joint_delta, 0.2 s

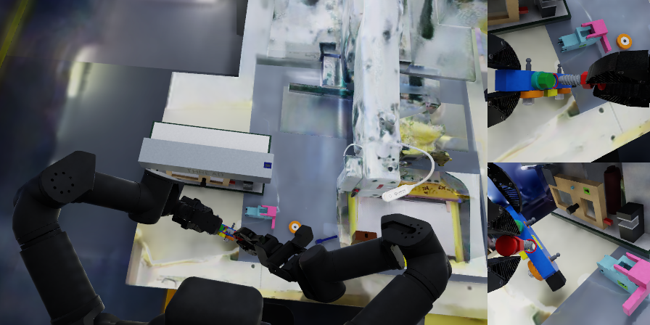R joints -96 -44 145 -136 170 -32 19, 316 -20 168, 38 67 -64, -60 -35 -72, 25. L joints -118 30 -148 -122 54 21 -9, 357 92 167, 8 -31 -95, -93 33 -18, 26. Camera 62 -41 1441, 37 2 -93, 9 -100 1

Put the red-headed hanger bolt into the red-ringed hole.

R497501504500499501502475 L500501500499499499501474
